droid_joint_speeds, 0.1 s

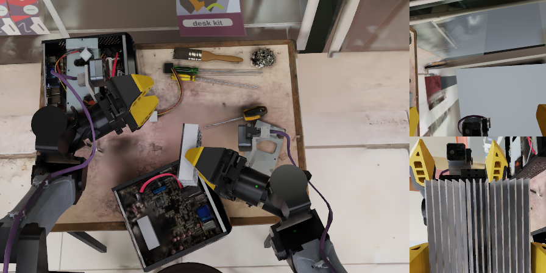R joints 25 67 21 37 -42 81, 251 5 195, 39 91 -11, 1 -12 -99, 72. L joints 1 88 33 57 57 -90, 366 95 215, 56 -83 2, -4 -1 100, 93. Camera 54 -22 1052, 27 1 -96, 6 -100 0

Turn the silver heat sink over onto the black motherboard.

[0.35, -0.27, 0.13, -0.74, 0.46, -0.30, 0.66, 0.26, -0.10, 0.12, -0.26, -0.09, 0.14, 0.00]
